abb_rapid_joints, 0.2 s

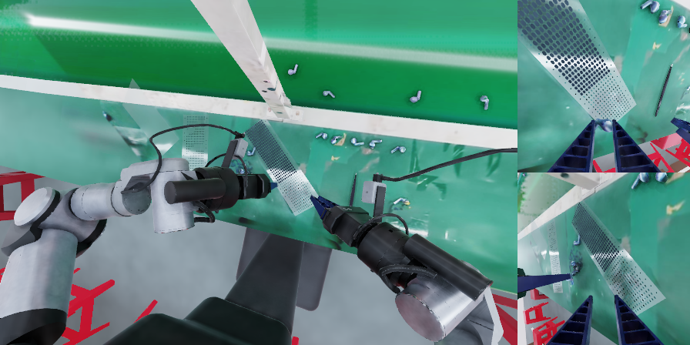R joints 0 -46 13 -123 -75 58 -62, 289 -98 109, 32 70 -64, 1 -68 -74, 26. L joints -41 48 -50 -121 57 69 6, 294 24 93, 14 -44 -89, 22 -86 46, 21. Camera 365 -74 686, -8 23 -97, 21 -95 -24
T_ROB_R: MoveAbsJ [0.3,-46.0,13.4,-123.4,-74.5,57.6,-61.6], vmax, fine, tool0;
T_ROB_R: g_MoveTo 25.9;
T_ROB_L: MoveAbsJ [-40.8,48.2,-49.9,-120.8,57.3,69.0,6.1], vmax, fine, tool0;
T_ROB_L: g_MoveTo 21.0;

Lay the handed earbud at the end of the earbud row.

T_ROB_R: MoveAbsJ [-1.2,-46.0,16.6,-128.1,-70.5,59.8,-59.3], vmax, fine, tool0;
T_ROB_R: g_MoveTo 26.3;
T_ROB_L: MoveAbsJ [-38.2,46.3,-49.5,-117.6,62.5,56.6,25.5], vmax, fine, tool0;
T_ROB_L: g_MoveTo 0.0;
